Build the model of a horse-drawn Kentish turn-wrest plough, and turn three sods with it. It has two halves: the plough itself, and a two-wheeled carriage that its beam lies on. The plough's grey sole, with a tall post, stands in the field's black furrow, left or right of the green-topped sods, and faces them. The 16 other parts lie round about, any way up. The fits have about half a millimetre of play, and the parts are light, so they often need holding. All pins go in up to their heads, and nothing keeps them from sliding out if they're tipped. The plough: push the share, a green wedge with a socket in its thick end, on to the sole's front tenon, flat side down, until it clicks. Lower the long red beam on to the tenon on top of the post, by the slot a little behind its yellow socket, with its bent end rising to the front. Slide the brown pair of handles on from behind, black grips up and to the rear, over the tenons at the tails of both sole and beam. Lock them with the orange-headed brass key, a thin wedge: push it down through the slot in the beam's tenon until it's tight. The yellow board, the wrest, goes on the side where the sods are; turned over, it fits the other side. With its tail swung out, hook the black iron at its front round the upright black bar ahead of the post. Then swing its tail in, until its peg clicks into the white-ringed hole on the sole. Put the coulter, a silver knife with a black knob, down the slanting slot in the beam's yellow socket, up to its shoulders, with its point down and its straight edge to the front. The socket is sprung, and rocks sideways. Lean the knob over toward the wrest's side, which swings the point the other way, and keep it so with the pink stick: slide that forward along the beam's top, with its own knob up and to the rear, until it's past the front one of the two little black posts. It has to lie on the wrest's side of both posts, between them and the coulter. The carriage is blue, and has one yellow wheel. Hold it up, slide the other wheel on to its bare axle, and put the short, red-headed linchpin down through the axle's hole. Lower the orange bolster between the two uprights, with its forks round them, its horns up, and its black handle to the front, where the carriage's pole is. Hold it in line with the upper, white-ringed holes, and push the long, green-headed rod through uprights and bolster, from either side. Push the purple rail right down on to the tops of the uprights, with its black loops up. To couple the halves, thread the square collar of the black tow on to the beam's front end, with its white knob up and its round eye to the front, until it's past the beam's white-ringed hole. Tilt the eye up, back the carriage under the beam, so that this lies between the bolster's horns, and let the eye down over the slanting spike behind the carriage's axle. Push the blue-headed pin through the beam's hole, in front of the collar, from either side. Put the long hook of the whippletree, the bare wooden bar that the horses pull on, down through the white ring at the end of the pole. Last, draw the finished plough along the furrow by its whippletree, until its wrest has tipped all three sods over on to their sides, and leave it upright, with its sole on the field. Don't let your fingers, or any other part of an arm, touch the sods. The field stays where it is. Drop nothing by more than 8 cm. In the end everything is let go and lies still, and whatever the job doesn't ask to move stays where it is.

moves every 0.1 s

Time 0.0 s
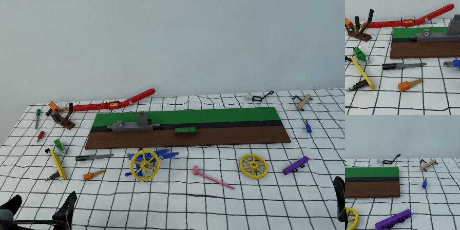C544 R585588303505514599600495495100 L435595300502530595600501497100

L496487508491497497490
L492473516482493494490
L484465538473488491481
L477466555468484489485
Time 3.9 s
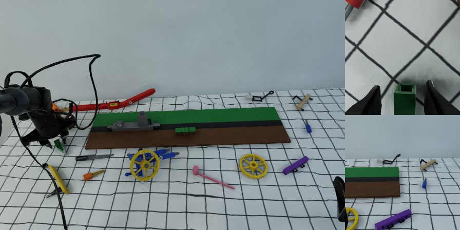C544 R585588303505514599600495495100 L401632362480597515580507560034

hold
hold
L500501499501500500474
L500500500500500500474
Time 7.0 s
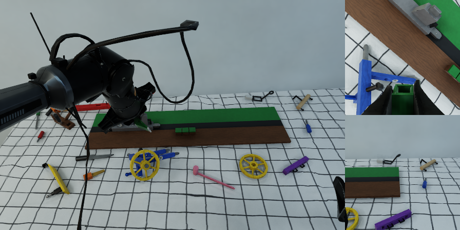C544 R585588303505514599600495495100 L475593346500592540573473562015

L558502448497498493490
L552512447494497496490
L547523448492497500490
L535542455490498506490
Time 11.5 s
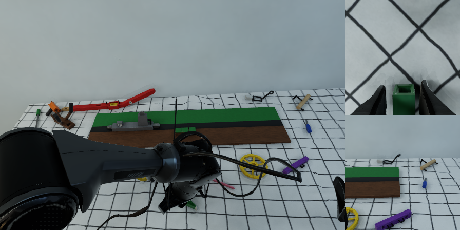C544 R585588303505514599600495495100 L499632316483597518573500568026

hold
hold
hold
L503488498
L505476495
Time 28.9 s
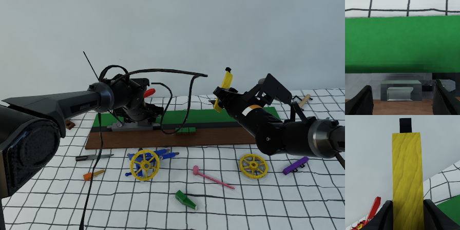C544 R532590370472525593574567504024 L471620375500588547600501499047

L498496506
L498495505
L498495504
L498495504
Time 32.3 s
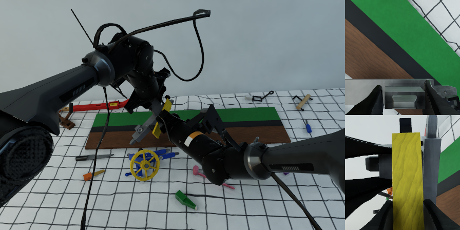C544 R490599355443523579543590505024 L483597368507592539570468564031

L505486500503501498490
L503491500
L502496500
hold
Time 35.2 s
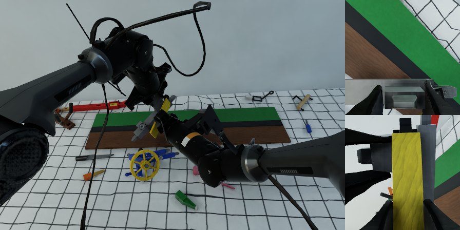C544 R489598355445522580543590504024 L484594368509591541569465563031

R496505498
R496505498
R496505498
R497504498
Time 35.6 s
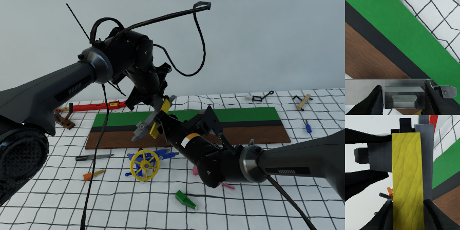C544 R488599355445522581543590504024 L484594368509591541569465563031

R498502499
hold
hold
hold
R498501500502504501490
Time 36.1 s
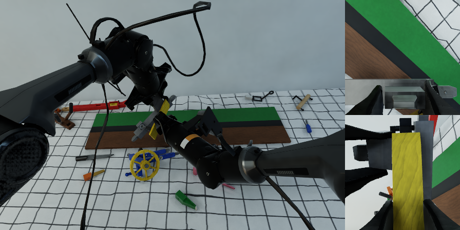C544 R488599355445522581543590505024 L484594368509591541569465563031

R497502501503507501490
R495503502505510501490
R495502503505511500490
R495502504505512500490
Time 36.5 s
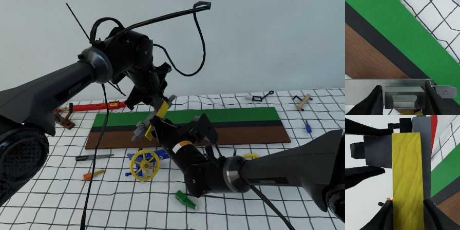C544 R486600355454517587543590505024 L484594368508591541570465563031

R495501505505513501490
R495500505505512501490
R496500505505512501490
R498499503504508501490
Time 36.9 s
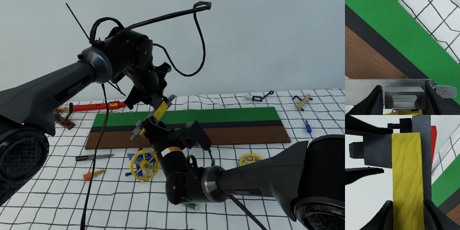C544 R484601356465512593543590504024 L484594368508591542571466561031

R499499502502504500490
L501501499499497498490
L501501499499497498490
L501501499499497498490
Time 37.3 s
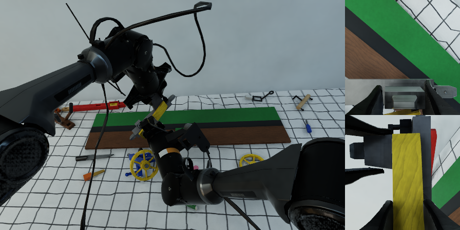C544 R484601356467511594543590504024 L484594369508591542572466561031

L501501499499497498490
hold
hold
hold
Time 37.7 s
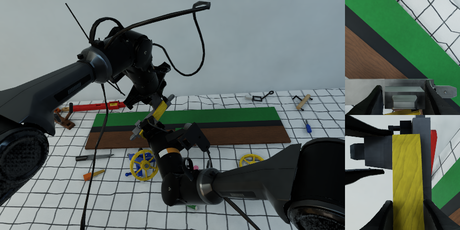C544 R484601356468511594543590505024 L484594369508591542570465562031

hold
L501500499
R500499500500500501514 L501501499
R500499500500500501512 L501501499
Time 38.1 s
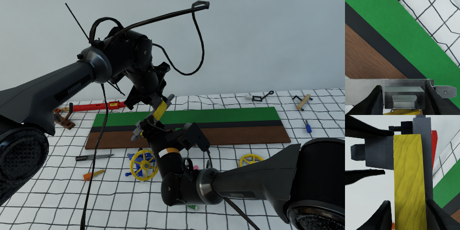C544 R484601356468510594543590505031 L484594368509591541567464565031

R500500500500500501507 L502500499
L498500501501505504490
L496500502502505504490
L496500502501504504490
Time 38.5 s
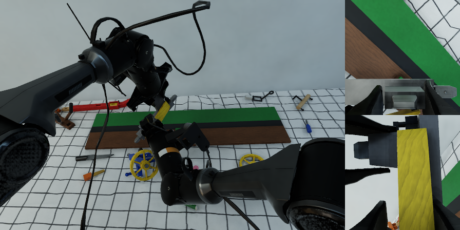C544 R483600356468510594543590505035 L485594368510591540567464565031

L496500502501502503490
L496499502
L496499502
L497500501
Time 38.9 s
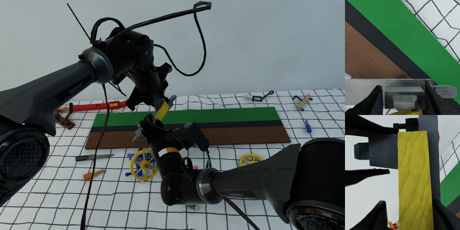C544 R483600356468510594542591505035 L485594368509591541569465563031

R501502499
hold
hold
hold
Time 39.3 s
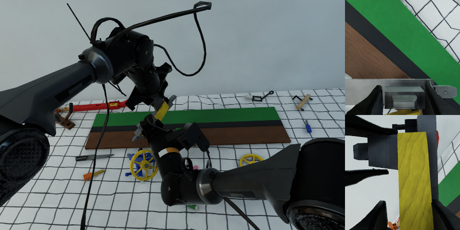C544 R484601356468510594542590505035 L485594368509591541569465563031

hold
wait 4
R503499489
R507498479
R509487473501499498500
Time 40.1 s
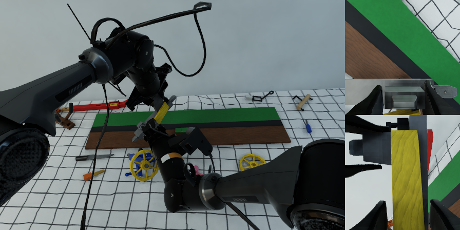C544 R485602352467511594544589505035 L485594368509591541569465563031

R508474472501498496500
R510482471503493484500
R511498469505488473500
R513516466506484465500
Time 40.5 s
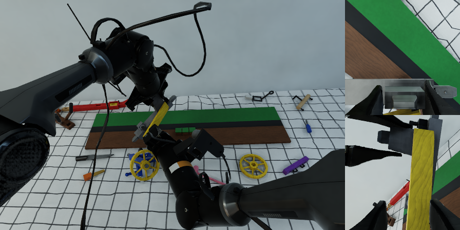C544 R489598342462514591559579513035 L485594368509591541569465563031

R512523462506481462500
R514524460507479462500
R515524458507478463500
R518527458508477464500
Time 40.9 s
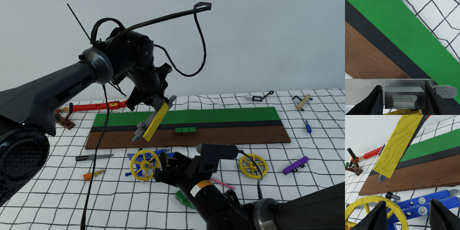C544 R495606330450527582581547534035 L485594368509591541569465563031

R521529457508476464500
R524531456508476466500
R526531455508475467500
R524530462506479473500
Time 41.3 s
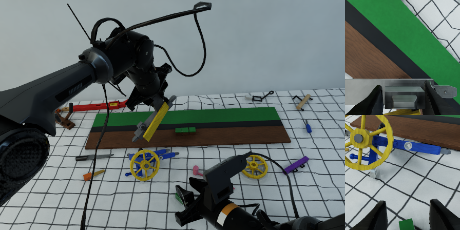C544 R503616315442542570580511559035 L485594368509591541569465563031

R521528469505482478500
R512524481503489488500
R505520491501495495500
R500512497
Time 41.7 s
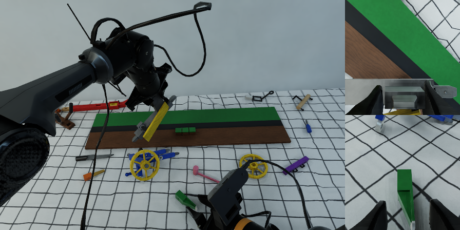C544 R507623309440548564572498570035 L485594368509591541569465563031

R500506500
R500502500
hold
R501502500
R501502500
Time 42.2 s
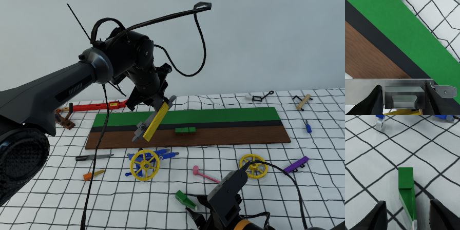C544 R507625309440548564572499569035 L485594368509591541569465563031

hold
hold
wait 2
R497505504505500500500
R493509508510500500500
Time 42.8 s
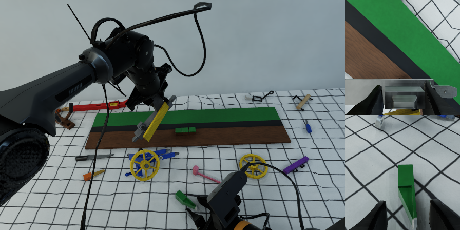C544 R507627309440547564572497570035 L485594368509591541569465563031

R490510513511501501500
R487506516511501502500
R485502517509501503500
R485501517507501503500
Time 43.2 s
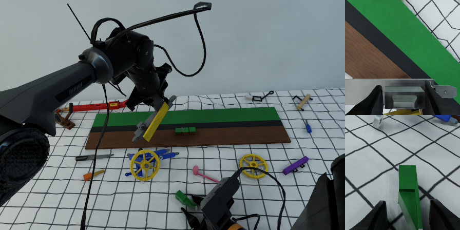C544 R504630312439540568572491569035 L485594368509591541569465563031

R490499513505501502500
R495498509503501501500
R497499505
R498499505
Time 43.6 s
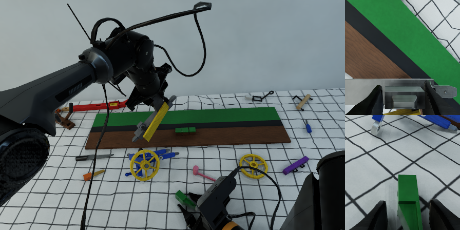C544 R502630314439538570572490568035 L485594368509591541569465563031

R498499505
R498499504
R498499503
R499499502
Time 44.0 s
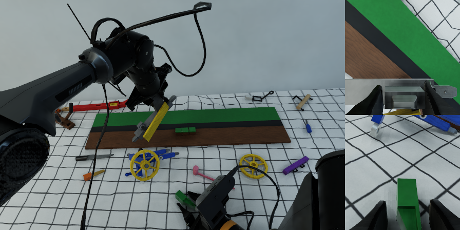C544 R502630315439537570572489568035 L485594368509591541569465563031

R500500502500500500473
R500500501500500500473
R500500500500500500486
R500501499499499499493
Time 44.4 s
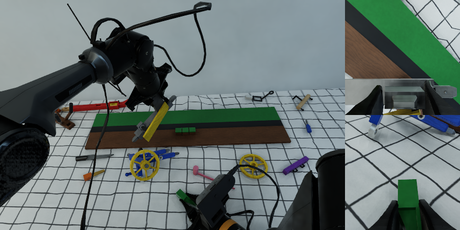C544 R502630315440537571573489568016 L485594368509591541569465563031

R499500499500499500493
R500500499500499500493
hold
hold
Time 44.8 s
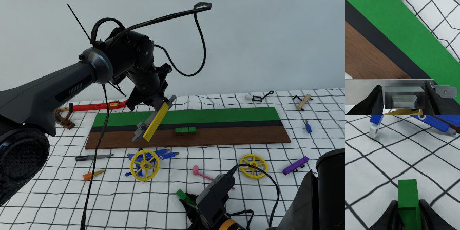C544 R502630315439537570572489568016 L485594368509591541569465563031

hold
hold
R500488500 L501504498499511501490
R501475501499500501490 L502508495497522503490
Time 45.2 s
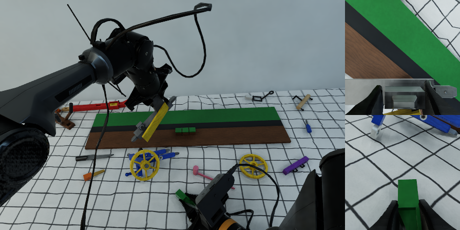C544 R501628315439537570572490569016 L484595368509591540573467559031

R502469509493502507490 L505511492497536504490
R504470516487504513490 L508511490497543502490
R504473524478505522490 L511510490500547501490
R502472529472506528490 L512507491503547499490
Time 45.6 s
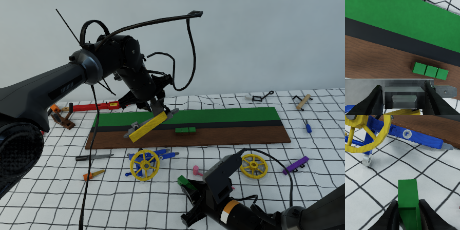C544 R503620321437539566575512565016 L485599365523593529593470521031

R499470533470506532490 L512505492508547497490
R498468533469506533490 L512502494511547495490
R498468533469506533490 L512498497515545494490
R499467532469506533490 L512492499518544493490
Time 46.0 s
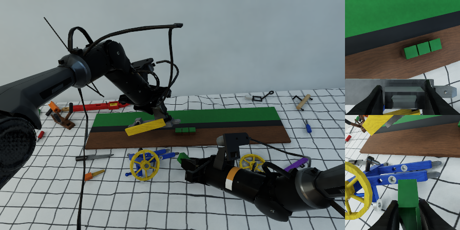C544 R504612333429538559568559544015 L487601364541589522589467469031

R499467532469506533490 L511489502523542492490
R500467532469506533490 L510486503525540491490
R499469531472506530490 L508485505526535491490
R498474529475505527490 L507483507527530492490
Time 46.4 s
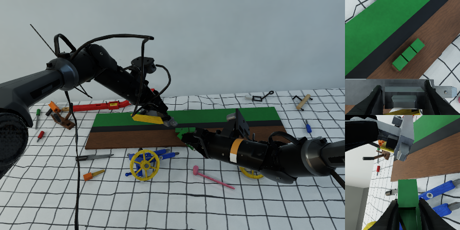C544 R504604344422531555545588514015 L488598365557579521563474426031

R493484525484502518490 L505484507523522493490
R490491522492501510490 L505485506519517494490
R491495513498500505490 L505488503511510495490
R494496507 L505490501506505495490
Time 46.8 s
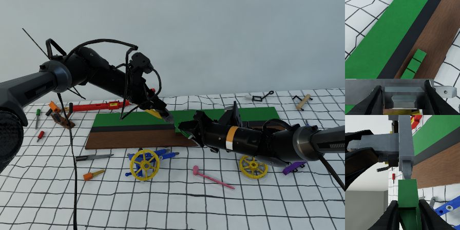C544 R502602350420528553535594503015 L488596367564573524547488413031

R497496503 L506492500502502495490
R498495502 L506492499501501496490
R498495502 L506492499500500496490
R498495502 L506493499500500496490
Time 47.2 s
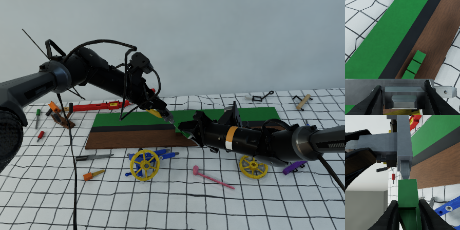C544 R502602350420528553535594503015 L488596367565572525547488412031

R498495502 L505493499500500496490
R498496501 L504495499
R499498501 L502497499
L500498499
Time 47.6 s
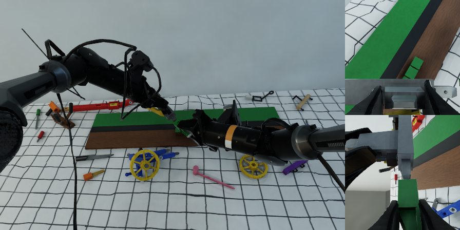C544 R502601350420527553534594504016 L489595368567570525547487413031

hold
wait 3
R498499501500502500490
R496499503500505501490
R496500502500504500490
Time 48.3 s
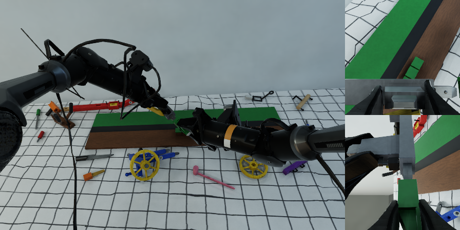C544 R501600351421525556531595502016 L489595368567570525547487413031

R498502501
R499503500
R500503500
R500503500
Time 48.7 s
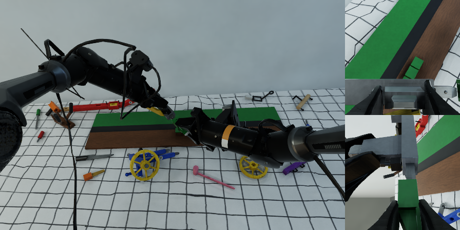C544 R501600351422525557531595502016 L489595368567570525547487413031

R500503499
R500503499
hold
hold
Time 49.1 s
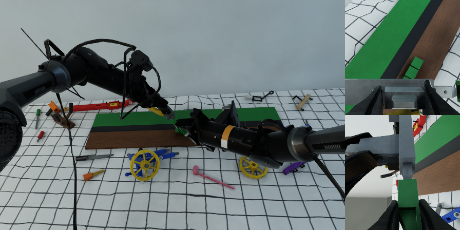C544 R501601351422526557533594502016 L489595368567570525547487413031

hold
R498501502
R497502505499501500490
R497501506
R497501507
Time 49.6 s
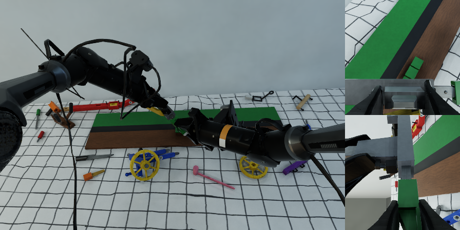C544 R500601353422527557534594502016 L489595368567570525547487413031

R497501507
R498501507
R498501507
R497501508
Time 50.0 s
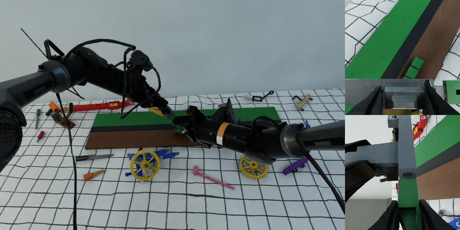C544 R499601355422526557533594502016 L489594368567570525547487413031

R498501507
R498502508
R499502509 L503500498
R499502509 L503500498
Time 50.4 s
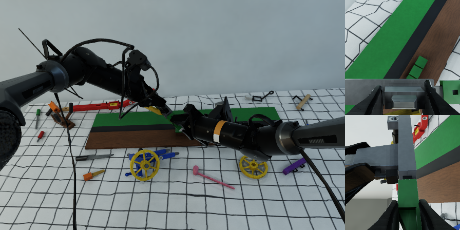C544 R497601356422526557533594502016 L488594368567570527548487413031

R499502509 L503501498
R499502509 L503500498
R500502508 L503501498
R501501506 L502501498
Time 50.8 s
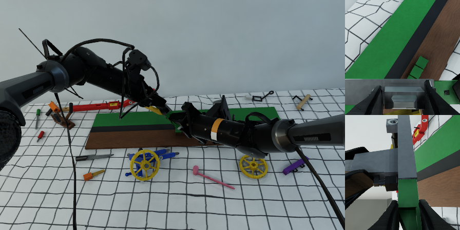C544 R496602358422526557533594502016 L488594369567570527548488413031

R501501505 L502501497
R502501504 L503501497
R502501504 L503501497
R502501503 L503501497
R502501503 L503500497
